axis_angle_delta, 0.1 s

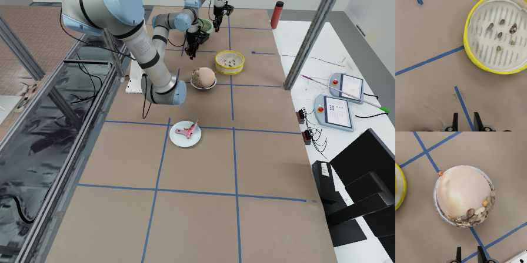R 322 8 211, 0 0 -100, -51 -86 0, 27. L 480 377 198, 0 0 -100, -40 -92 0, 26. Camera 422 -1139 995, -3 58 -82, 100 6 0

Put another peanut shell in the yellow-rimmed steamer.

right position: 0.0 0.0 0.0; gripper: 2.8
left position: -4.5 4.7 4.6; rotation: 0.00 0.00 1.00 10.4; gripper: 2.6
